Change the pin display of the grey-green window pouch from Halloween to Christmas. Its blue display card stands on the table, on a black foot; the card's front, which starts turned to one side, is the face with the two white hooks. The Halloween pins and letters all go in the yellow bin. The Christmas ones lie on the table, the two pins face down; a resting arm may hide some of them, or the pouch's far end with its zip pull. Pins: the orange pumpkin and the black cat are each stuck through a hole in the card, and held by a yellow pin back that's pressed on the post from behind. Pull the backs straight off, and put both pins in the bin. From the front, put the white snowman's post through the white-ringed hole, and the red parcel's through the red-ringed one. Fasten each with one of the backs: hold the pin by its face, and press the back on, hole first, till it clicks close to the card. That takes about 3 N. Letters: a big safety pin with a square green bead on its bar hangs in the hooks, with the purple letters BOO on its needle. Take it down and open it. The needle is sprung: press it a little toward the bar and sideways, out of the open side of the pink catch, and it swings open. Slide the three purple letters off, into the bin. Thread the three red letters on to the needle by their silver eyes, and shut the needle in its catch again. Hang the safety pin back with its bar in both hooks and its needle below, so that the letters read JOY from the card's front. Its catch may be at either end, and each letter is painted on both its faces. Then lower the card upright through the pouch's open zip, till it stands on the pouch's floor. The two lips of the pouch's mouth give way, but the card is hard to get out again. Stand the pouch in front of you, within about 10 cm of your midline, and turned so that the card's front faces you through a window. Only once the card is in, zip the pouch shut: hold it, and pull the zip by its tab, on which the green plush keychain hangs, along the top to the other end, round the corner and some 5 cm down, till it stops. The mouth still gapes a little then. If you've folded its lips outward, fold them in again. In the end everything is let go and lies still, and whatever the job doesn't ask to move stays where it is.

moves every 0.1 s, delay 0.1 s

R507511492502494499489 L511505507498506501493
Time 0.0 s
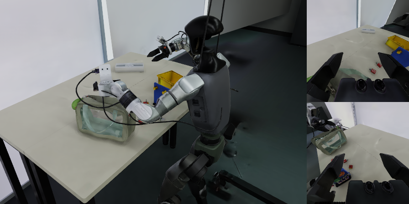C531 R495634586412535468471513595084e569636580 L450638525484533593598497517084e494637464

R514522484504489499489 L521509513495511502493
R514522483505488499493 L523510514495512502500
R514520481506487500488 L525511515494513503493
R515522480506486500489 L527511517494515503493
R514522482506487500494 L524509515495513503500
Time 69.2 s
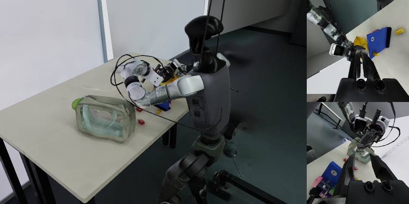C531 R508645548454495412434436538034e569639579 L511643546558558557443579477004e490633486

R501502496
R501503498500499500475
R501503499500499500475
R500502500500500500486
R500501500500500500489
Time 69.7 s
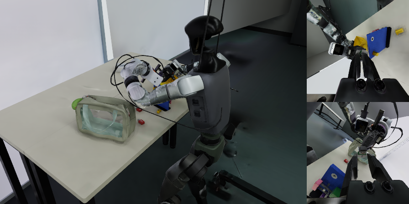C531 R509645546454496411433436538021e569639579 L511643546558559557443579477004e490633486

R500501500500500500489
R500501500500500500489
hold
hold
L500499499500501500517
L500500499500501500517
L500500500500500500513
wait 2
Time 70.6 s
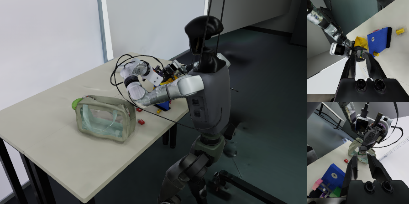C531 R508645546454496411433436538021e569640579 L511643546559558556444579477019e490633486

hold
hold
L494496490499492499507
L489490481498484498507
R507503504500504493490 L492494483496481494506
R515507509500507486490 L499500492495483490500
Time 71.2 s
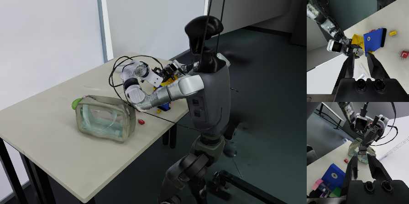C531 R509645547453496412433437538021e570639579 L508643542552559562448579468026e490634479

R521510511500509481490 L501508499493485487500
R520510510499509481490 L499511500492484487500
R520509510499509481490 L499513500491484486500
R520509510499510481490 L498514500491483487500
R520508512498511481490 L498514500491483487500
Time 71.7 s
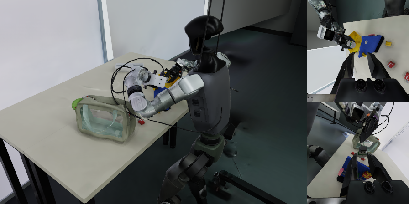C531 R517649553442511419424456548021e583630582 L508647541548557566474582449028e492637471

R520509512498511481490 L498514500491483487500
R518510511498511481490 L498514499491483487500
R517512510498511480490 L497515499491483487500
R511517506498511480490 L498515499491484487500
R505522502498511480490 L499515499491484486500
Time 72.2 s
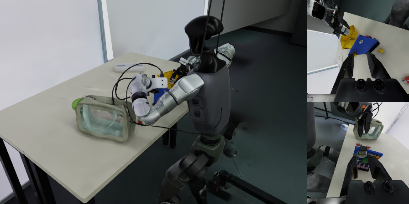C531 R525654558436529429423478560021e592620581 L508654540543557570505576435028e495640465

R499530497498511479490 L499516499491484486500
R495534494499511479490 L499516498491484486500
R496525495500507486490 L499516498490484486500
R500514498501503493490 L500516498490484486500
R502505501501501497490 L500517498490483486500
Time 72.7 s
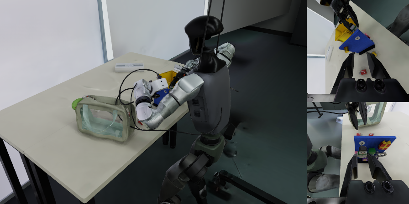C531 R524664556436544437429499571021e592619581 L507661540538558572536562430028e498642462

R501502501 L500518498490484486500
R501502501 L501517499491484486500
R501502501 L501517499490484486500
L501518498490484485500
L501518497490484485500
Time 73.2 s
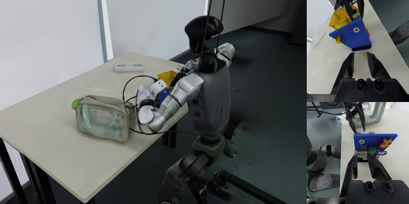C531 R524665556436545437430499571021e592619581 L507668539533561572564542436028e500645461

L501518497490484486500
L501518497490484486500
L501513498493490491500
L501512498494491492500
L501511498494491492500
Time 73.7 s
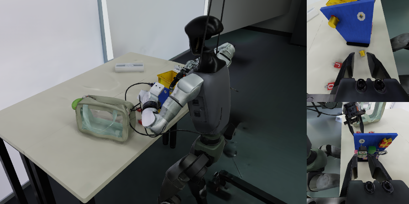C531 R524665556437545437430499571021e592619581 L507674539530564571583520447028e502648462

L502511498494490491500
L501508498496494494500
L500507498496494495500
L500508498496494495500
L500510498495492493500
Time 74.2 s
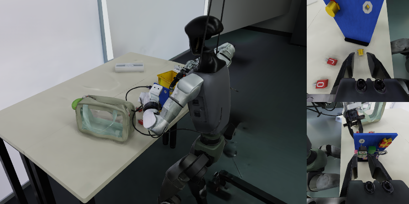C531 R524665556437545437430499571021e592619581 L507678538529566570589508456028e504650463

L500510498495492493500
L500507498496494495500
L500504498498497498500
L500502498
L501502499
